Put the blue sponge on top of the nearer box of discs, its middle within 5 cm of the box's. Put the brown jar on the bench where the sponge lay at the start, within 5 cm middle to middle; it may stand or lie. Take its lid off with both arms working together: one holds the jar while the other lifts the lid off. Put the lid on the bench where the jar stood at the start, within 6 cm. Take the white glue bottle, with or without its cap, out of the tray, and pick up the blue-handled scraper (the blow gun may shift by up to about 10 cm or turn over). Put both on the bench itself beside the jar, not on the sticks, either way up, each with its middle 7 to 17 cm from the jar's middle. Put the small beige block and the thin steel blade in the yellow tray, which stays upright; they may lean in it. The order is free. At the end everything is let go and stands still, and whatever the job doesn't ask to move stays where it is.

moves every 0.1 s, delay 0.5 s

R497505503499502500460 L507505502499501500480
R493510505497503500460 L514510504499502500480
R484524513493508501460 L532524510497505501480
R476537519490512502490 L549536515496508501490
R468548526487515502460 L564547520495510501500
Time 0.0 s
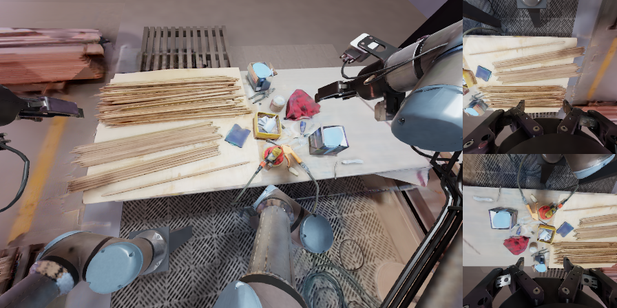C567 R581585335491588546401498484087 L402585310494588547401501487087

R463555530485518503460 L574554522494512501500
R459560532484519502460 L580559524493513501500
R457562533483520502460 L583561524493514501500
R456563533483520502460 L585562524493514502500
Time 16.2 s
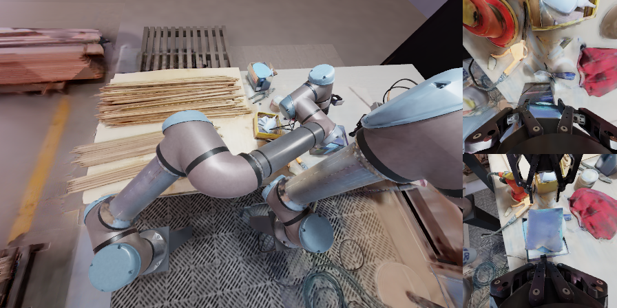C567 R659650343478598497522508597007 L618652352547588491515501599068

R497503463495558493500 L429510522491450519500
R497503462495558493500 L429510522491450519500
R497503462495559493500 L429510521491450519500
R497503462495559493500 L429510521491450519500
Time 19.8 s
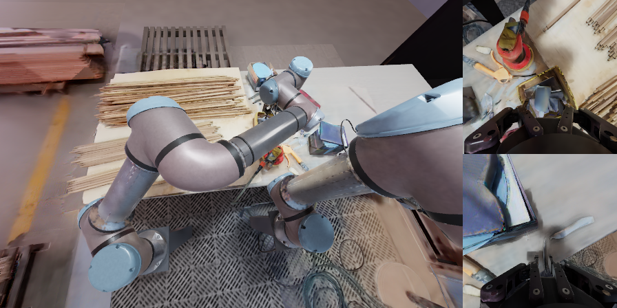C567 R655679311500600500593500463025 L567666369500600500412500547067

R501505499 L499512500
R501503500500500500475 L499507500500500501460
R501501500500500500475 L498505499500500501460
R501500500500500500475 L498503499500500501460
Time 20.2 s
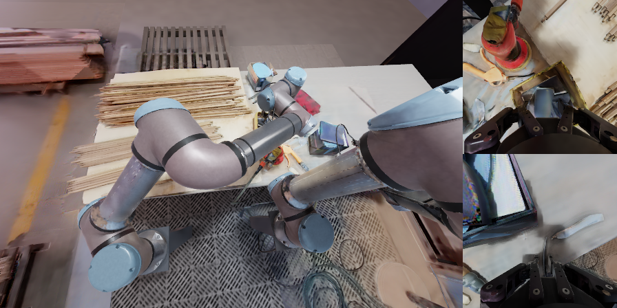C567 R655686310500600500594500465025 L568676369500600500413501550067

L498503499
R501500500500500500483 L499502499500500500460
R501500500500500500491 L499501499500500500460
R501500500500500500491 L499501499500500500460
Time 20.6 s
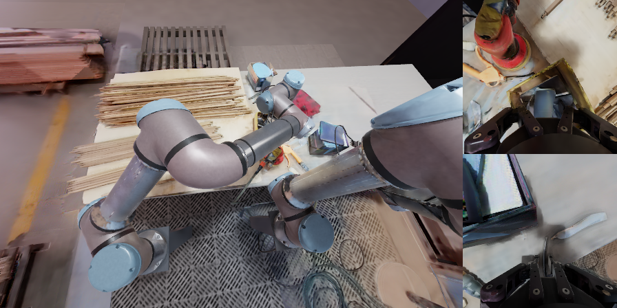C567 R656687310500600500594500465025 L568678369500600500414501550067

R501500500500500500491
hold
hold
hold
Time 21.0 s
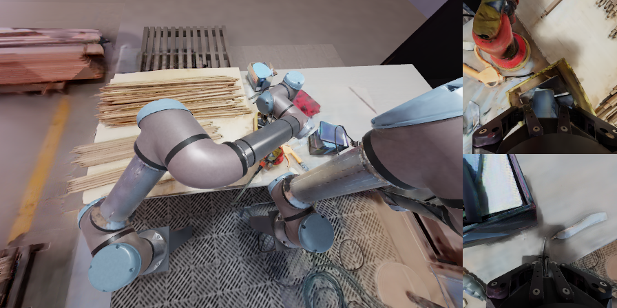C567 R656687310500600500594500465009 L568678369500600500414500550052

hold
L499496499
L499491499
L497474498
L496457497
R499496500 L487442499500502500490
R499493500 L479432502501505499490
R498477499 L456445506500519500490
R498462498 L436459510500532499490
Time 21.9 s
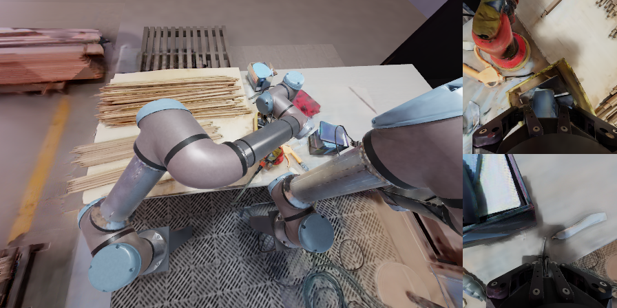C567 R656687310500600500594500465009 L567678369500600500414500550051

R497447496 L419475512500543500490
R496436495 L408485514500551500490
R495430494 L408494514501552499490
R493427494 L410501513501551499490
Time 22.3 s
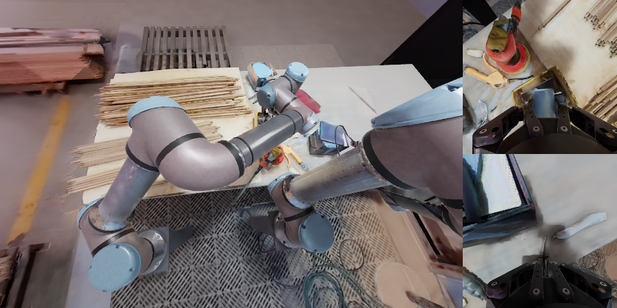C567 R656686310500600500594500465009 L564665368500600500415500553051

R487431497 L422512511501544499490
R481436500 L434521509500536499490
R469446506 L452534507500526500490
R459454512 L467544505500517500490
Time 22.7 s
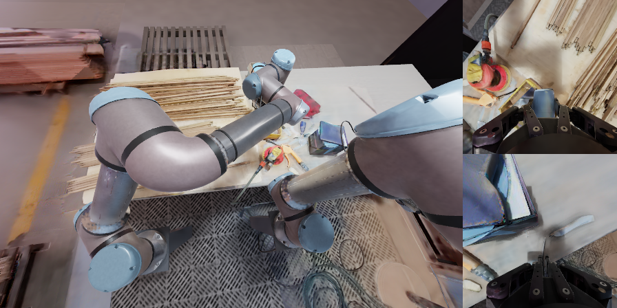C567 R655674309500600500594500465009 L544660371499600499440500580051

R446466519 L480548503500510500490
R436475524 L487551502500505500490
R429483529 L492545501
R425489533500501500491 L495537501
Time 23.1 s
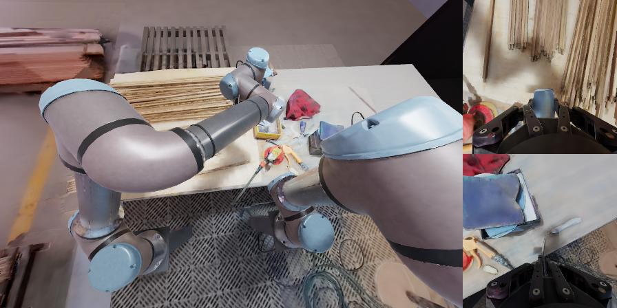C567 R652659309500600500594500465009 L528664373500600499468500595051

R423494536500503500491 L498527501
R423497540500504500491 L499519501
R424500543500507500491 L500511501
R425503546500509500491 L500506501
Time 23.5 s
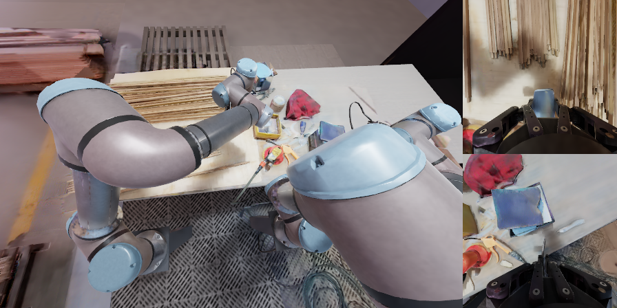C567 R639649314500600500594500465009 L521676374499600499479500598051

R428505550500511500491 L500502501501500500514
R429507553500512500491 L500500501501500500510
R431509555500514500491 L500499500500500500510
R431510556500514500491 L500499500500500500510
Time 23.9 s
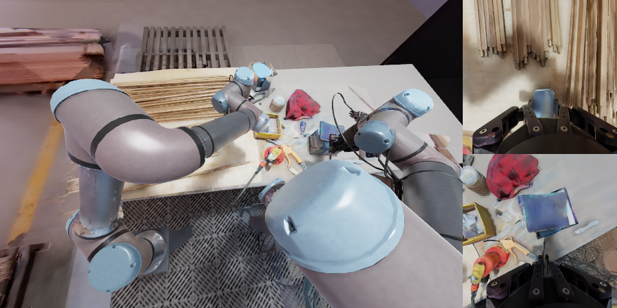C567 R620648322500600500593500463009 L521682374499600499479501598051

R431511557500515500491 L500492500500500499506
R431511558500515500491 L500486500
R432511558500515500491 L500470500
R432512557500515500491 L500455500
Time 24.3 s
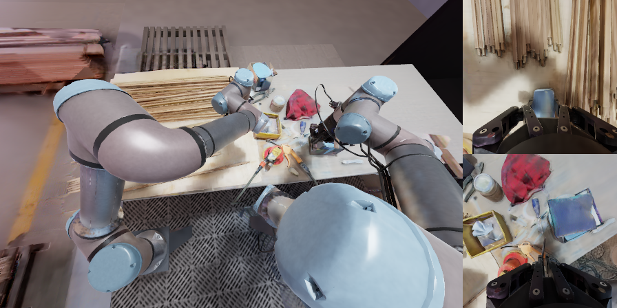C567 R605649333500600500590500455009 L521683375499600500479500598053

R437515553500514499491 L498444494501496497526
R442519549501513499491 L495438487502492494526
R452527540501511499491 L490440473505485488526
R460534533501509500491 L485444460507478483526
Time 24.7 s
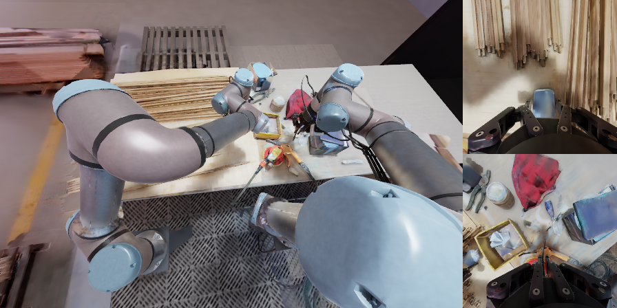C567 R587652348499600499583500444009 L520682374499600500479500598061

R471542524500506500491 L483452447511472477510
R480549516500504500491 L482458438515468473500
R486550510 L485466430520466471500
R491551506 L488472424524465470500
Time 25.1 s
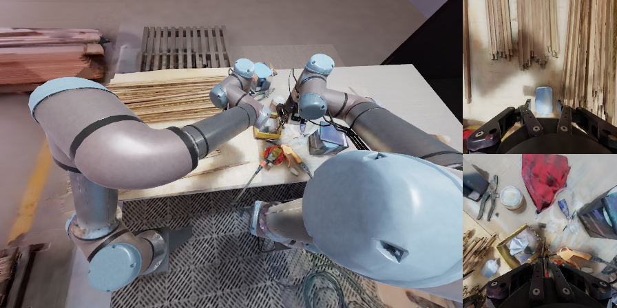C567 R572656361500600500575500434009 L520669372502600501475500597077

R494544503 L491477421528464469500
R496537501 L492480418531464469500
R498527500 L493482418533463469500
R498519500 L492482417534463469500
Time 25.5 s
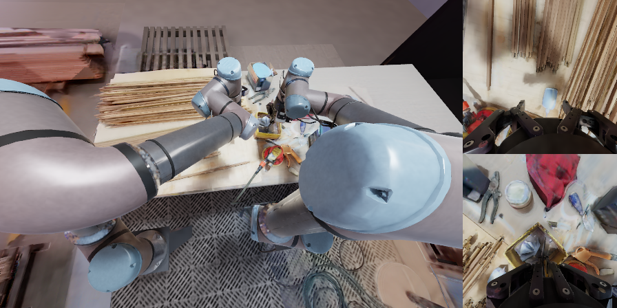C567 R566666366500600500572500431009 L516658360519597514453497588087

R499512500 L492483424531466471500
R499507500 L492483431529469473500
R499504500500500500514 L492485446522476478500
R499502499500500500511 L494487459517482483500
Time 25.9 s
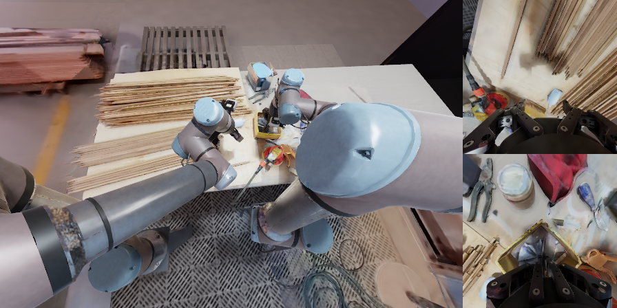C567 R565676367500600500572500430009 L515654341532583545428491569087

R499501499500500500511 L496491474511489489500
R499500499500500500511 L498494484507494493500
R500500500500500500510 L499497492504497496500
R500499500 L500499496502499498500
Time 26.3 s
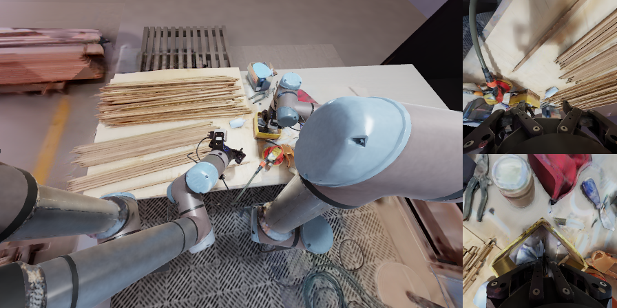C567 R565679367500600500572500430009 L514651325532564570411494546087

hold
hold
hold
hold
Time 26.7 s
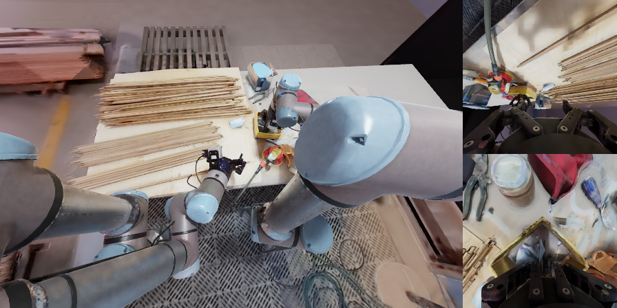C567 R565679367500600500572500430021 L513648317530551580406499535087

hold
hold
R501492502
R501485502
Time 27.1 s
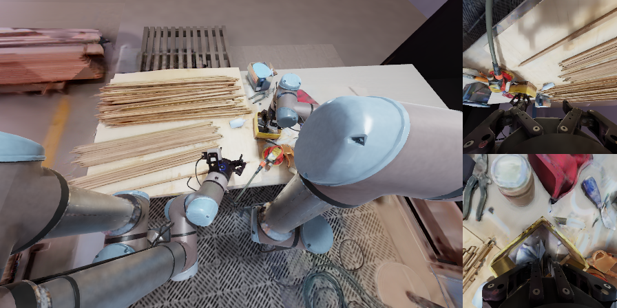C567 R564679367500600500572500430020 L513648317530550581406500534087

R502465505
R503448507
R506439512500494500540
R508436516500489500540
R512448523500477500540
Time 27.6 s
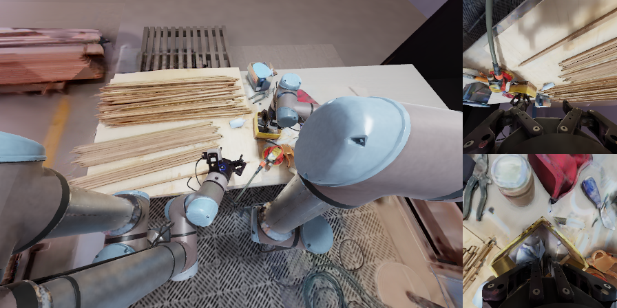C567 R564678367500600500572500430020 L513648316530550581406500534087

R515460529500467500540
R518475536500457500540
R520487541500449500540
R521496543500444500530
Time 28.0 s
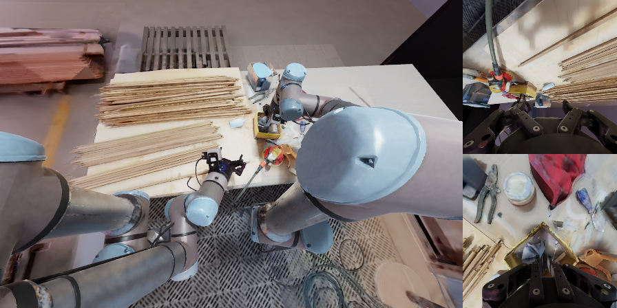C567 R565668369500600500573500431020 L513648317530550581406500534087

R521500545500441500527
R522502546500440500524
R522503547499439500513
R522503547499439500500
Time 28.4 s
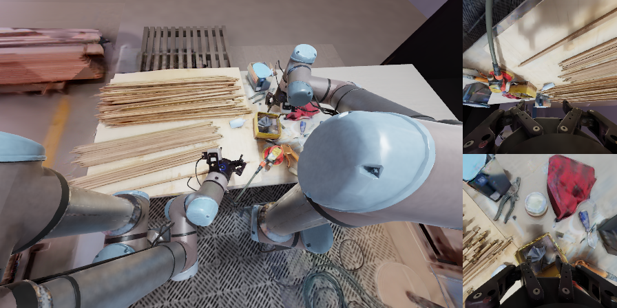C567 R569657376500600500590500456060 L513648317530550581406500534087

R522503547499439500500
R522503547499439500500
R522504546500440501500
R521504543500445501500
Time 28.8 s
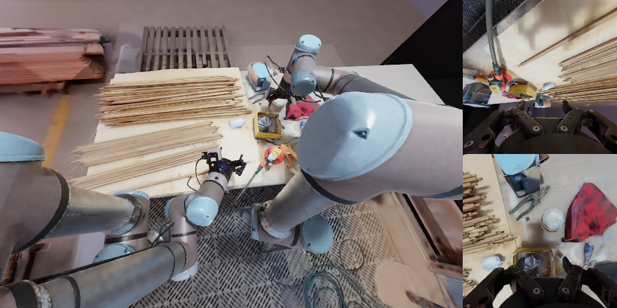C567 R574656387500600500600500504087 L513648317530550581406500534087

R519504539500449501500
R515503530500460500500
R512503523500469500500
R508503515500480500500
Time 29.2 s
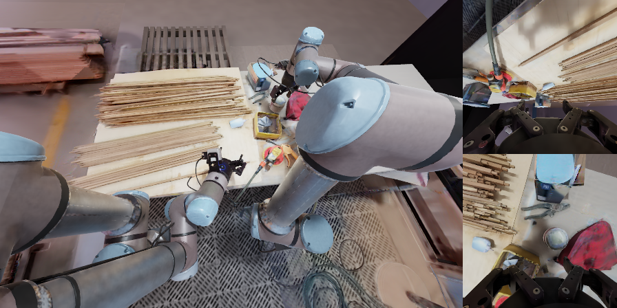C567 R579656399500600500585500552087 L513648317530550581406500534087

R505503509499489500500
R503503505499494500500
R502503502
R501503501
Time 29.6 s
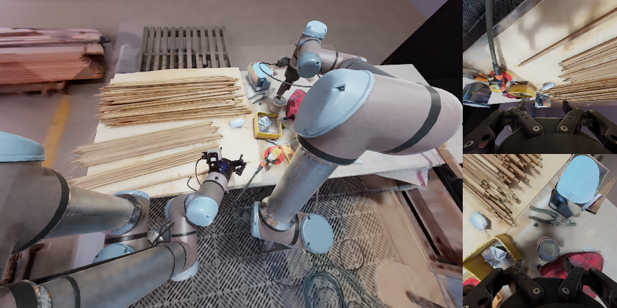C567 R583657408500600500558500581087 L513648317530550581406500534087

R501502500
R501502500
hold
hold
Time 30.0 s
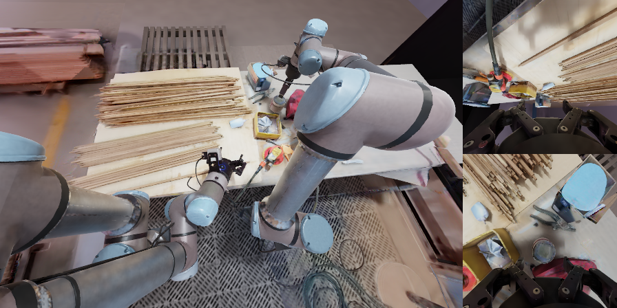C567 R584657410500600500550500586087 L513648317530550581406500534087

hold
hold
hold
R499506501 L501502503
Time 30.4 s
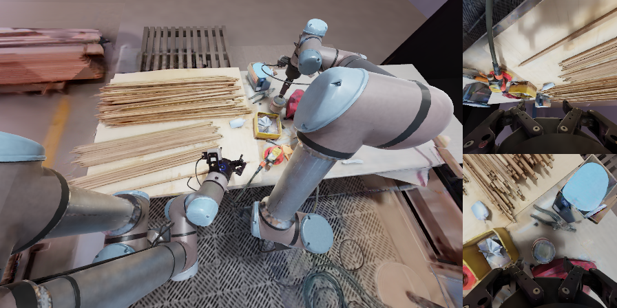C567 R584657410500600499550500587087 L513648317530550581406500534087

R499513501 L502505505
R499525502 L504512512
R499536502 L507517518
R499539502 L509523524
R499539502 L511526528
R499535501 L511529530
R499532501 L512530531
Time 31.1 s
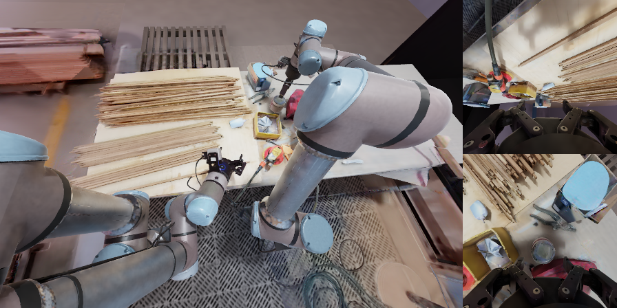C567 R584658410500600500550500587087 L513649317530550581406500534087

R499525500 L511529530
R499520500 L510528528
R499514500 L508522523
R499509500 L506517518
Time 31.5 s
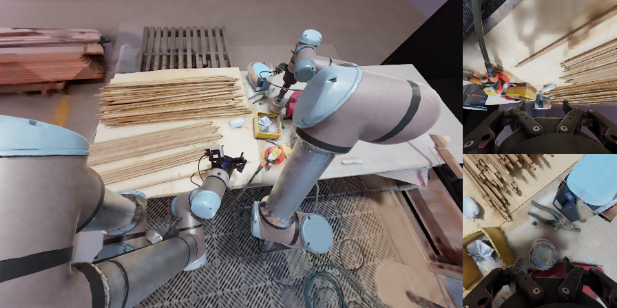C567 R585668411500600500550500587087 L515654323530550581406500534087

R498505500500500500460 L504511512
R498503500500500500460 L503507507
R498502499500500500460 L502504504
R498501499 L501502502
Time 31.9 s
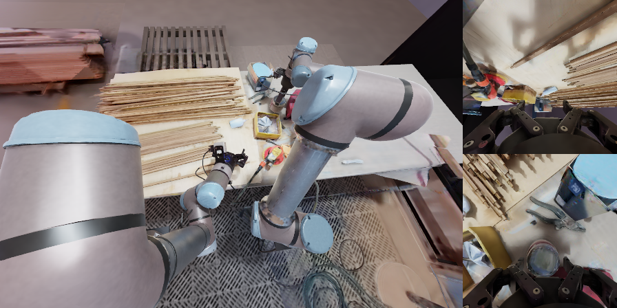C567 R585673411500600500550500587087 L517661329530550581406500534087

R498500499500500500460
R498500499500500500460
R498500499500500500460
R499500499500500500460
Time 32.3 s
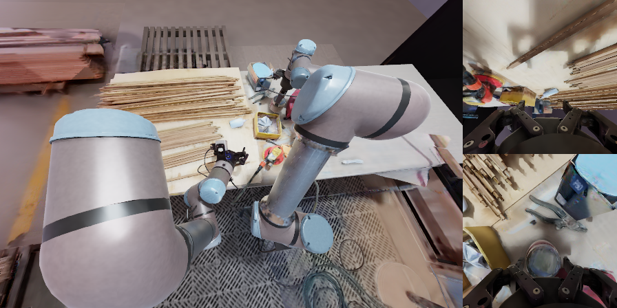C567 R585675411500600500550500587080 L519664332530550581406500534087

hold
hold
hold
hold
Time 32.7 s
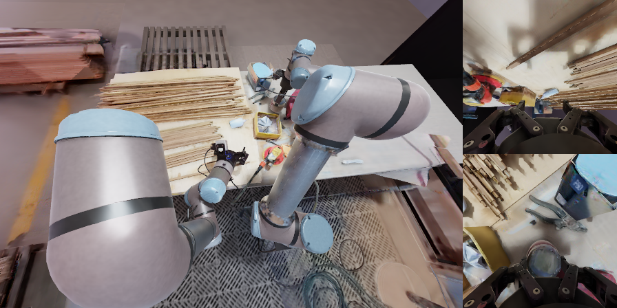C567 R585675411500600500550500587076 L519664333530550581406500534087

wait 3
R498496499
R498492499
R497473498
R496454497
R494437495501498500490
R491426493501497500490
R483430484501489501490
R475436477500482501490
R463452464500470501490
R453465455500460500490
